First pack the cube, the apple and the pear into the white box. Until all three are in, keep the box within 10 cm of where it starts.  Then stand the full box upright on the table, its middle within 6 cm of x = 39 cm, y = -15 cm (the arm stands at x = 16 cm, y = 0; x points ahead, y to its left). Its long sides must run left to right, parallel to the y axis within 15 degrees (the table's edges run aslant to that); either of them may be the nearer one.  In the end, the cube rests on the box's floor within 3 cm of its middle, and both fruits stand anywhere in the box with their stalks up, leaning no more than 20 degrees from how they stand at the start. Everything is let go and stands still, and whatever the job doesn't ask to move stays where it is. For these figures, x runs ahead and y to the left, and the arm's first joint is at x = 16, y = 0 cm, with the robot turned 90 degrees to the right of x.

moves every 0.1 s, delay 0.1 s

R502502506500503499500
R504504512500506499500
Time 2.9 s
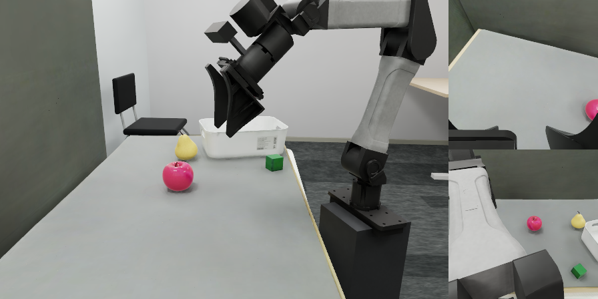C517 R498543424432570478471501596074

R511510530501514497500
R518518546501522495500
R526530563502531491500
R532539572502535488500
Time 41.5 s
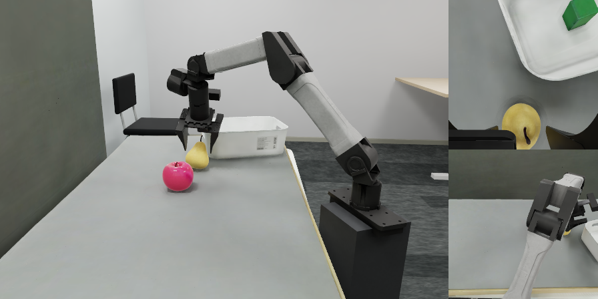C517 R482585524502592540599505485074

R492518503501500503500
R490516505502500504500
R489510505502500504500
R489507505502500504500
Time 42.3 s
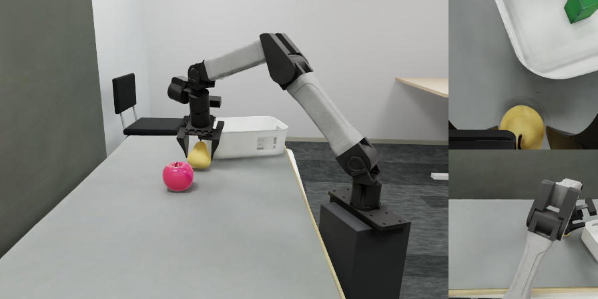C517 R482590524502592540599505485074

R492505503
R494504502
R496502501
R496500500
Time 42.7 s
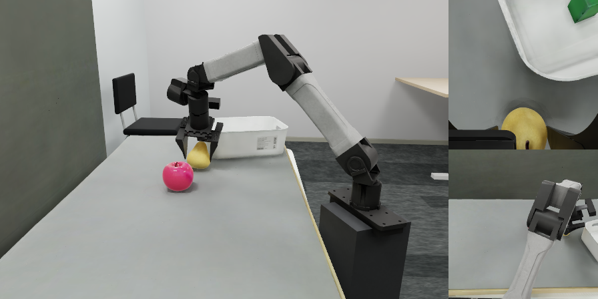C517 R481591525501591541599506484074

R497498500
R498498500
R498498500
R498498500
R498498500
R498498500
R499498500
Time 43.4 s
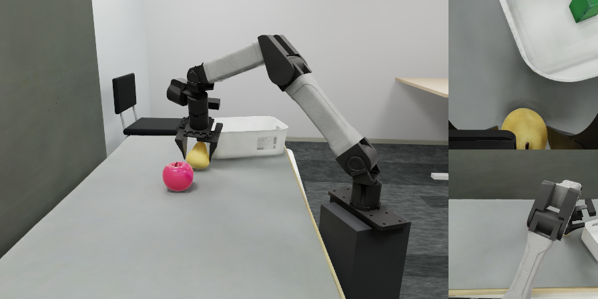C517 R480591525501591541599506484074

hold
hold
hold
R500500499500500500493
R500500500500500500493
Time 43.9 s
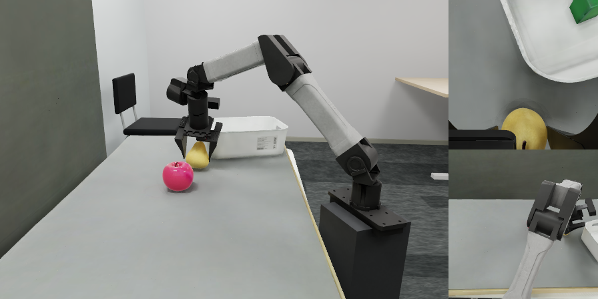C517 R480591525500591541599507484072

R501500500500500500487
R501500500500500499487
R501500499500500499487
R501500499500500500487
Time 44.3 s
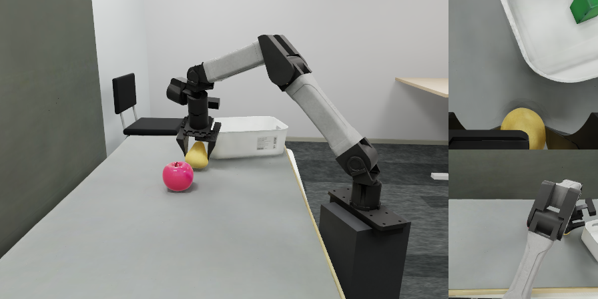C517 R480591525500591541599507484063

R501500500500500500493
R501500499500500500493
R501496499500500500493
R501491499
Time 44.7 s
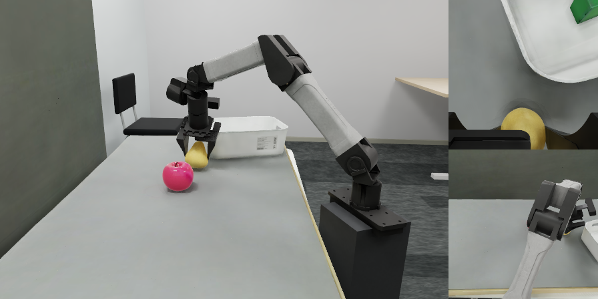C517 R480591525500591541599507484062

R501480499
R501470499
R502469499
R506475497
R510487494497500496490
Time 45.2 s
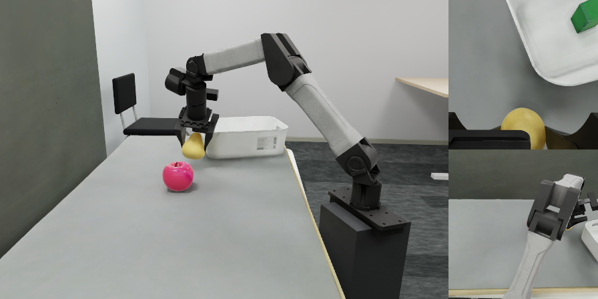C517 R477584527497590543598511485062

R512494492497500495490
R510498493497500496490
R509499494498500496490
R508499495498500497490
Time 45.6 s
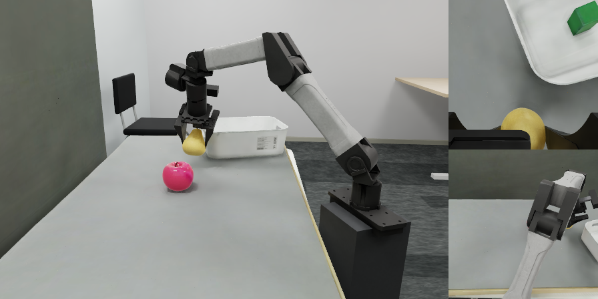C517 R478582526498590543598510484062

R507498496498500497490
R506498497
R503498498
R501499499
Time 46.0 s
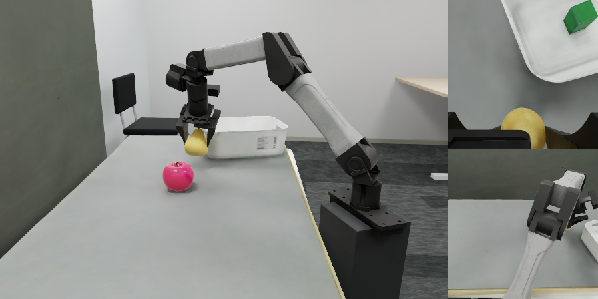C517 R480582525500591541599507484062

hold
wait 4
R499494502502499500490
R500488503503498500490
R501473506507496499490
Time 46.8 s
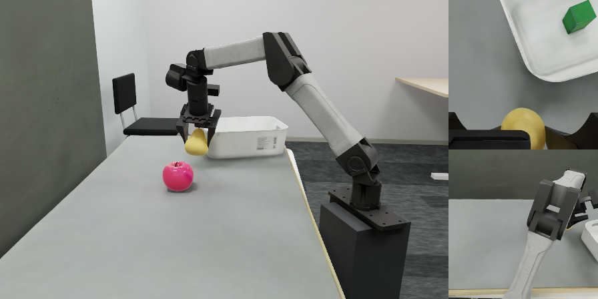C517 R480581525500591541599507484062

R504460508511494498490
R508444515516490496490
R511432520521486495490
R514432527523479496490
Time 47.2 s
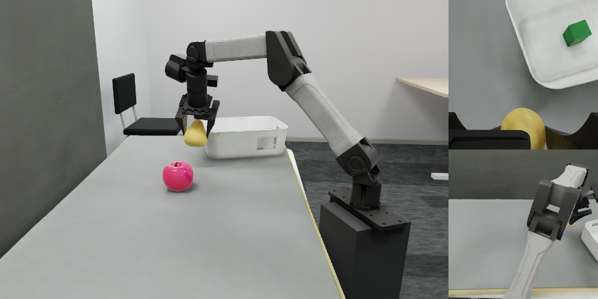C517 R479574528499588547599507490062

R516435534523473498490
R516447542523469500490
R514460551522467502490
R511475555520466503490
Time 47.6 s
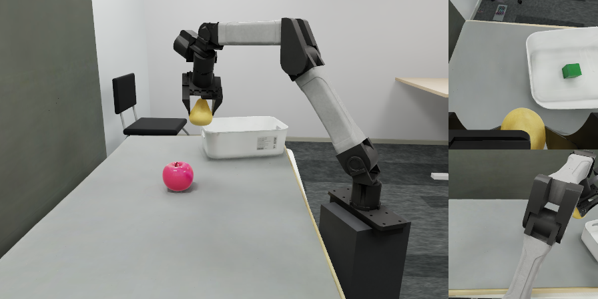C517 R484559535487580559599504516062

R506482554519463505490
R501483550518461507490
R499479547518459509490
R498473546519459512490
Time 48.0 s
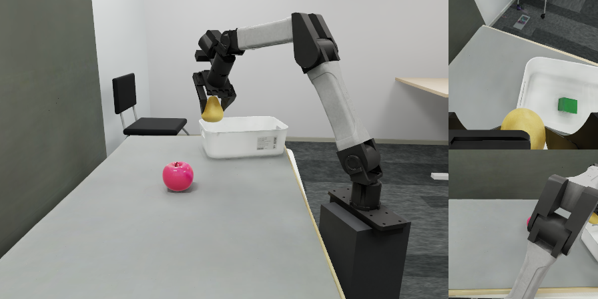C517 R490561551469575559590502544062

R499472544519459513490
R500477542519459513490
R499486540517458512490
R497501537515461511490
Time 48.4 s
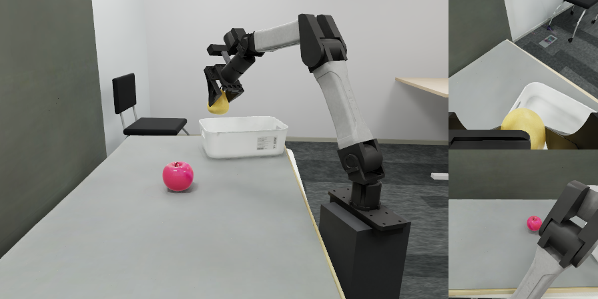C517 R494556565442563551569506572062

R495515535513463511490
R494533521510472508490
R492541510508480506490
R490545504508487504490
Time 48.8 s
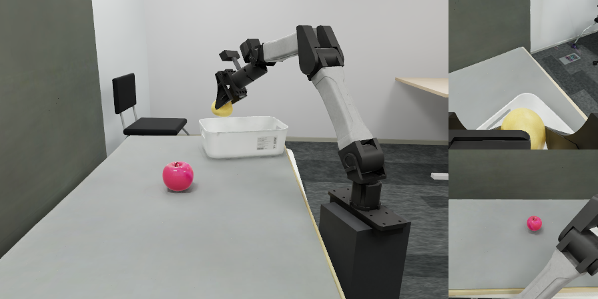C517 R496562576424554536546506588062

R491549502507491503490
R492550504506494503490
R494548504505496502490
R496539504506497502490
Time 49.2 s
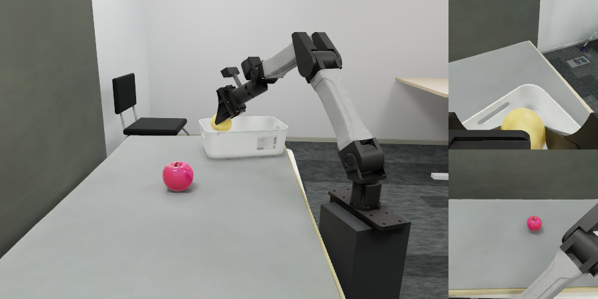C517 R495576575421552531540506592062

R496529505506498502490
R496522505507498502490
R496519505506498502490
R498517502505498501490
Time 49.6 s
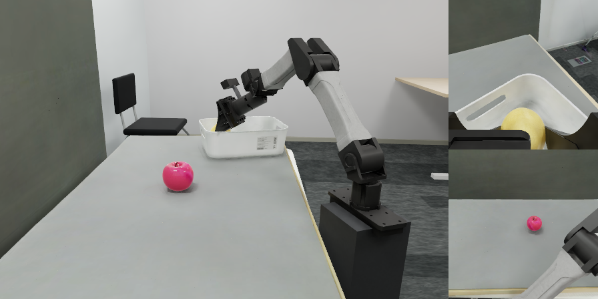C517 R495583576420551531539505592062

R499516501504498501490
R499514499503498500490
R499513499503498500490
R499513499
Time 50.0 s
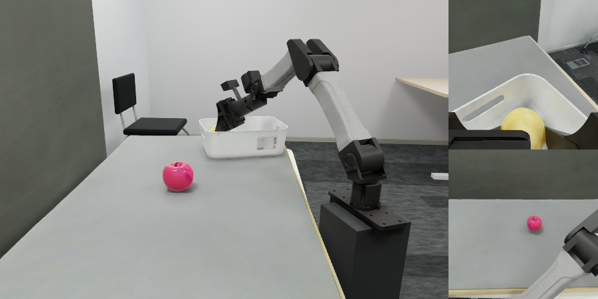C517 R494584576420550532539504592062

R499513499
R500512499
R500508499
R499502500
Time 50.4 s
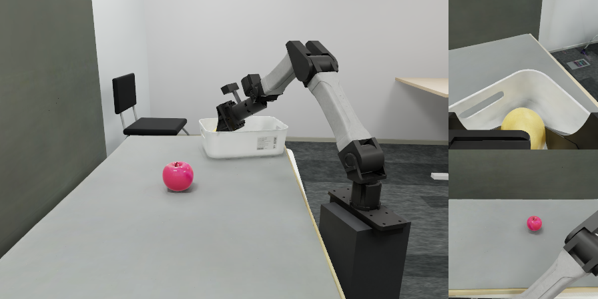C517 R495587576419550532538503592062

R499498501
R499497501
R499498500
hold
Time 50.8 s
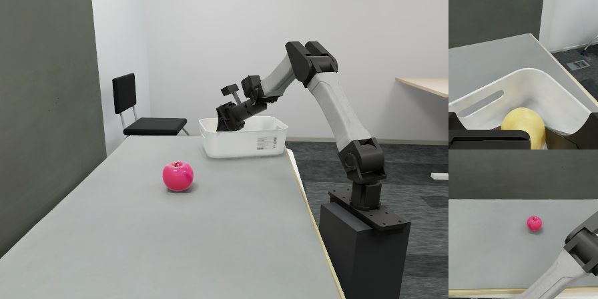C517 R494588576419549532537502593062

hold
hold
R500499499499501500514
R500499499499501500513
R500499499499501500510
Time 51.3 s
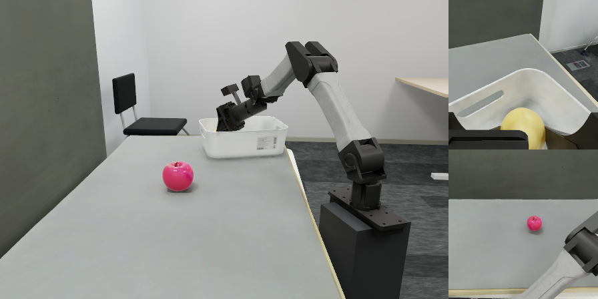C517 R494588576419549532537502593070

hold
hold
hold
hold
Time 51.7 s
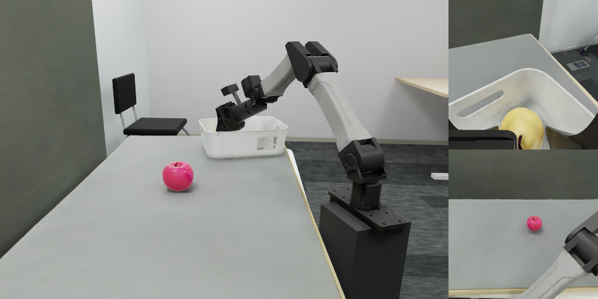C517 R494588576419549532538502593074

hold
R500492500
R500485500
R501470500
R501455500
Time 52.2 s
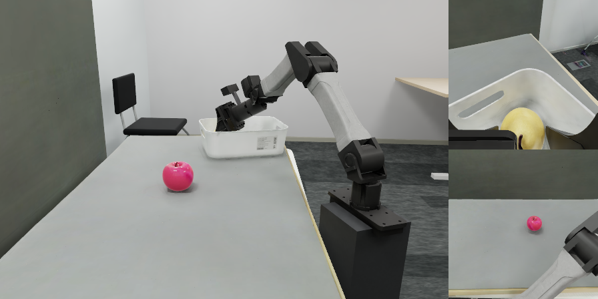C517 R494588576419550532538503593074

R500438499
R499423499
R496421479503500500500
R494427459502500498500
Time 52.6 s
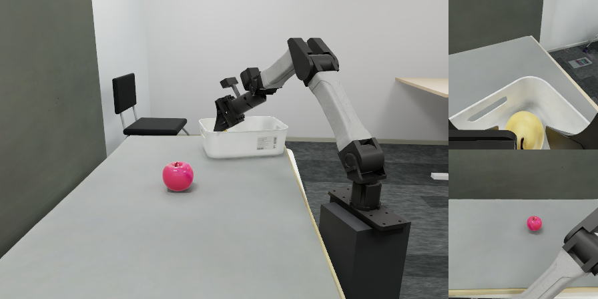C517 R494579575420551530538504593074

R492447435500501495500
R492470419498501493500
R494490413495503491500
R495498418496504491500
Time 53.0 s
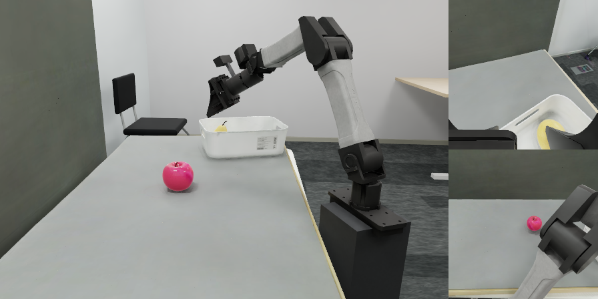C517 R488563555420552528534502594074

R497497424497506491500
R498492428499507492500
R497487429501507493500
R498488429500507494500
